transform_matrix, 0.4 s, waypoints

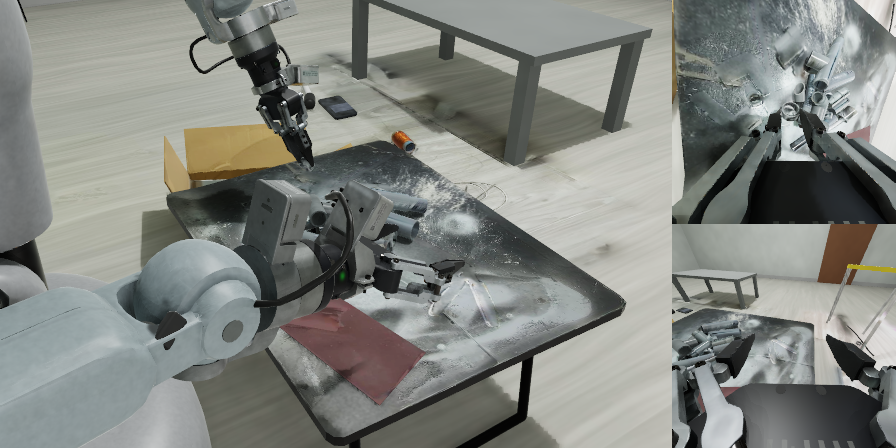R 422 -201 415, 95 17 -26, 18 -98 1, 92. L 476 177 338, 24 -34 -91, 11 -92 38, 24. Camera 28 -651 823, 44 72 -54, 85 -52 0
right matrix: 0.255 0.184 0.949 0.422 0.062 -0.983 0.174 -0.201 0.965 0.015 -0.262 0.415; gripper: 0.092
left matrix: 0.966 0.106 0.236 0.476 0.185 -0.921 -0.343 0.177 0.181 0.375 -0.909 0.338; gripper: 0.024

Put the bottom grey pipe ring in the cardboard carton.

right matrix: 0.564 0.152 0.811 0.446 0.003 -0.983 0.182 -0.165 0.826 -0.100 -0.555 0.406; gripper: 0.048
left matrix: 0.963 0.085 0.257 0.479 0.140 -0.969 -0.205 0.329 0.232 0.233 -0.944 0.299; gripper: 0.006
